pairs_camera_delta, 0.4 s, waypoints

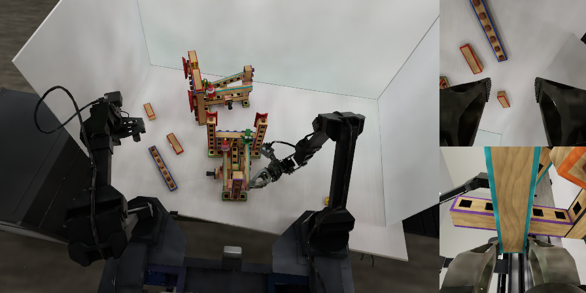R 107 137 924, -88 43 -19, -2 38 93, 31. L -302 -18 860, -4 33 94, -98 18 -10, 49. Camera 996, 1 -50 -87

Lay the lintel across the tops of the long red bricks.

R: position x=+0 y=+1 z=+1 rotation rx=-6.0 ry=+0.0 rz=+0.0 grip=-31 | L: position x=-1 y=+2 z=+5 rotation rx=-1.5 ry=+0.4 rz=+0.1 grip=+1
